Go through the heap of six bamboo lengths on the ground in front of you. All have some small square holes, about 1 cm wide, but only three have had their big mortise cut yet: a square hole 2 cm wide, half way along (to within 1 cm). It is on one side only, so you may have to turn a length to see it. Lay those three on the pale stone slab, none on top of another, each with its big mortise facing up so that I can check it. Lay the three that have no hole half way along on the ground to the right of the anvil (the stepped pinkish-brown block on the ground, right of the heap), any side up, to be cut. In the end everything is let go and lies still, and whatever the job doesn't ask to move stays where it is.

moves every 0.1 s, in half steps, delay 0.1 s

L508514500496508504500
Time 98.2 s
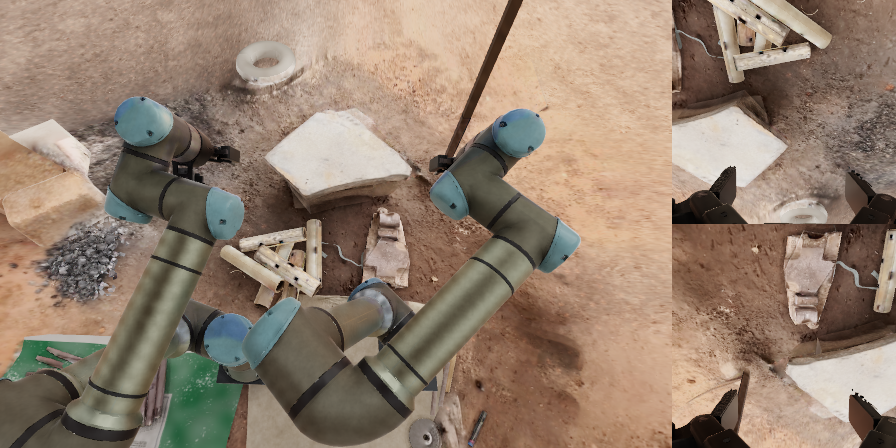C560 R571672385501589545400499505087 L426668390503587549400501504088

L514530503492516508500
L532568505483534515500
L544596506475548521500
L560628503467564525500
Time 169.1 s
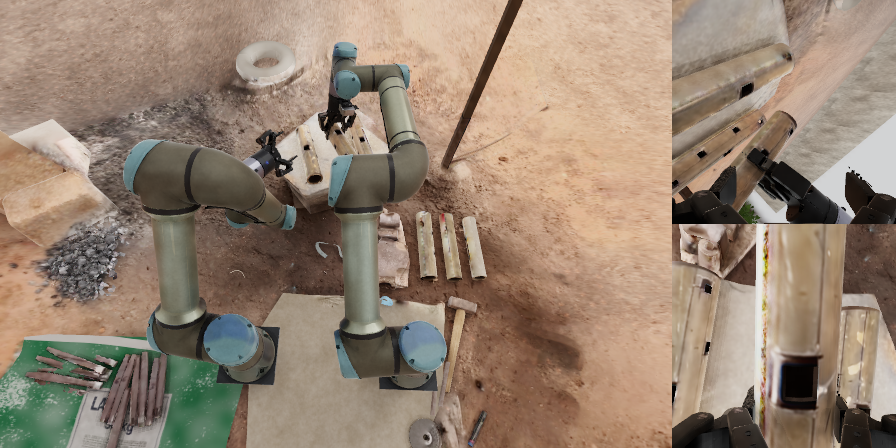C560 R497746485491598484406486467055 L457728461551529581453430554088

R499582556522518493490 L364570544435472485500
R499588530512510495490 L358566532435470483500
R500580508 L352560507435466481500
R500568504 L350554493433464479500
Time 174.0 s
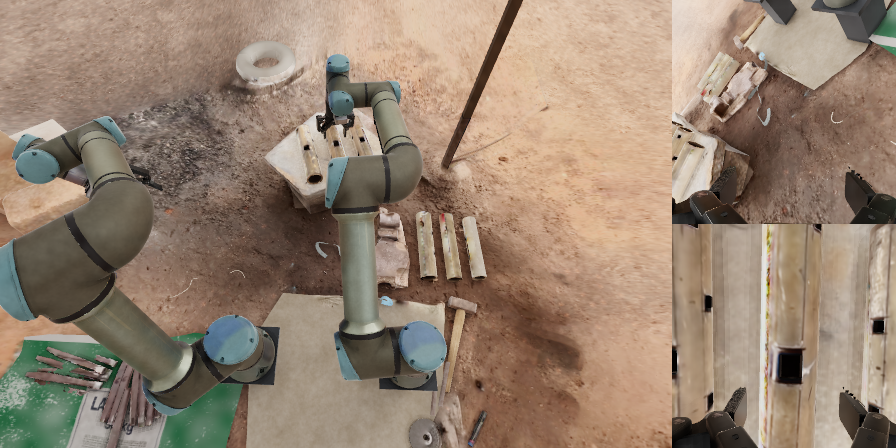C560 R497754495496600498403496477075 L366721394571571498440558446088

R500354462502500500511
R500368462
R499404472
R499432480
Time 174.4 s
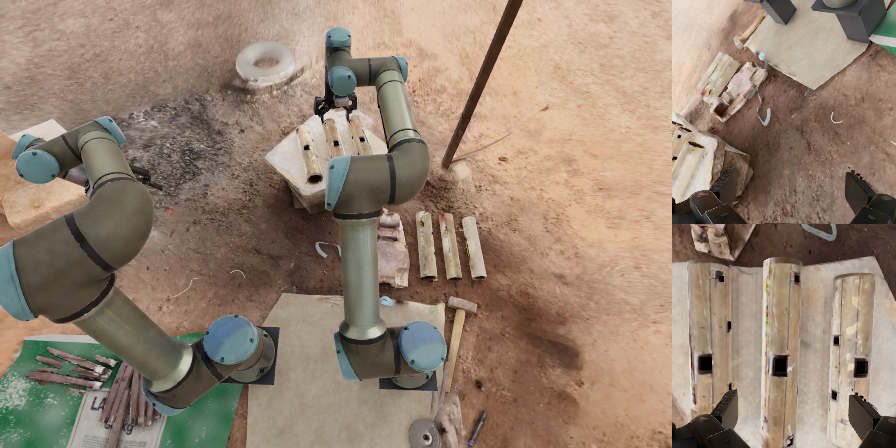C560 R497729488496600499403496477087 L366721394571571498440558446088

R498470492
R500484498
R500496502
hold
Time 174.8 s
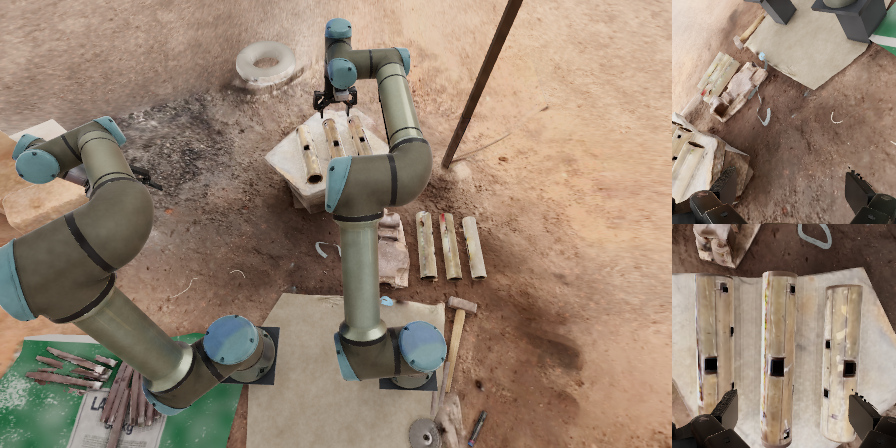C560 R497723486496600499403496477087 L366721394571571498440558446088

hold
hold
hold
hold
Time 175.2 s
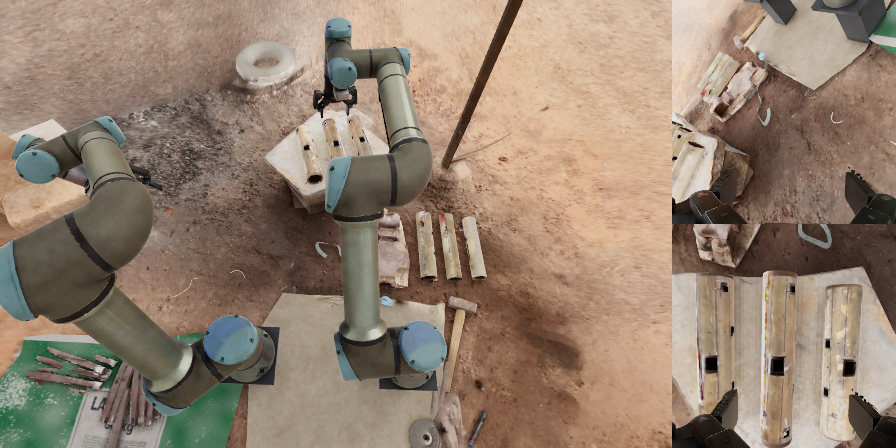C560 R497723486496600499403496477087 L366721394571571498440558446088

hold
hold
hold
hold
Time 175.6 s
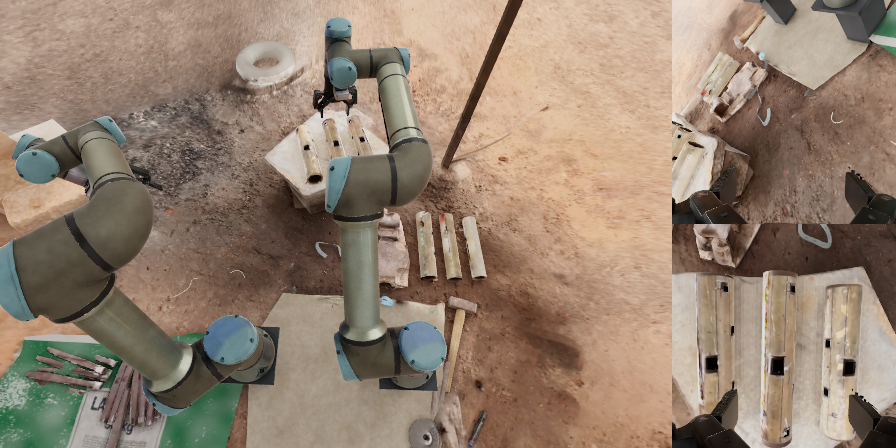C560 R497722486496600499403496477087 L366721394571571498440558446088

hold
hold
hold
hold
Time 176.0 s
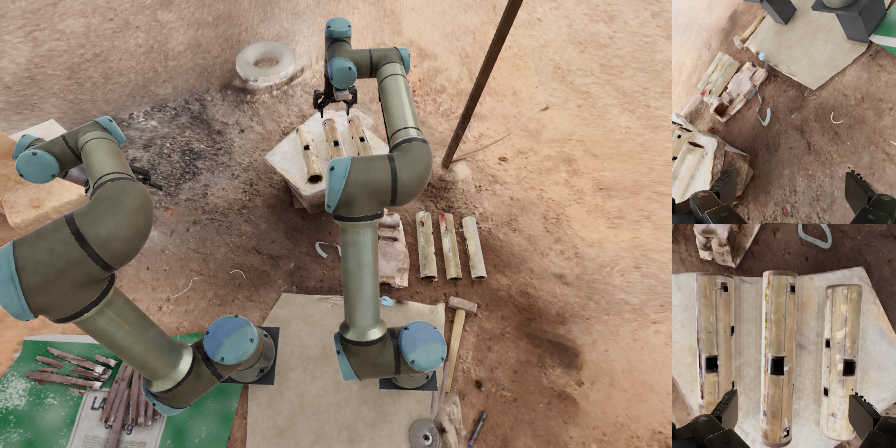C560 R497722486496600499403496477087 L366721394571571498440558446088

done
